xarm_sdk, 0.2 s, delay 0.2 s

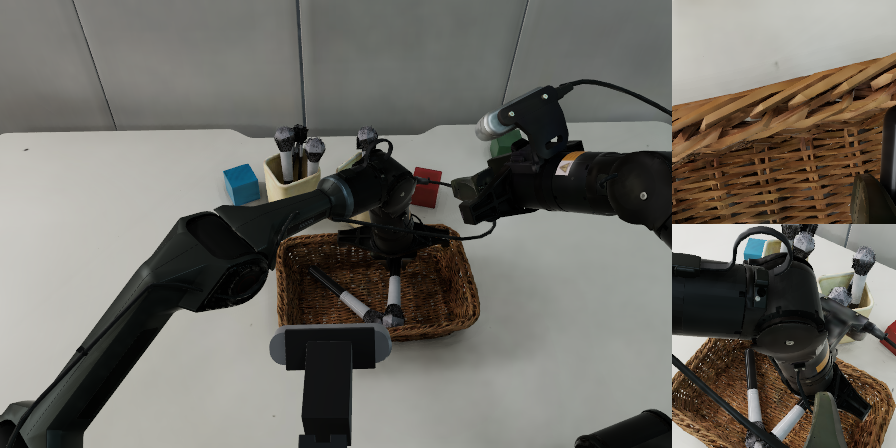R 263 -177 338, 66 45 -60, 56 -83 0, 50. L 369 -111 52, 17 -14 -98, -13 -98 12, 17. Camera -240 -1 834, 66 -2 -75, -3 -100 0
right.set_servo_cartesian([262.9, -177.0, 337.7, -179.6, -53.0, 33.6])
right.set_gripper_position(417)
left.set_servo_cartesian([369.1, -110.9, 52.4, 172.8, -10.5, -6.2])
left.set_gripper_position(143)

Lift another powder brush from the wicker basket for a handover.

right.set_servo_cartesian([263.1, -176.8, 337.5, -179.6, -53.0, 33.6])
left.set_servo_cartesian([367.9, -107.7, 104.3, 169.6, -13.7, -5.4])
left.set_gripper_position(0)
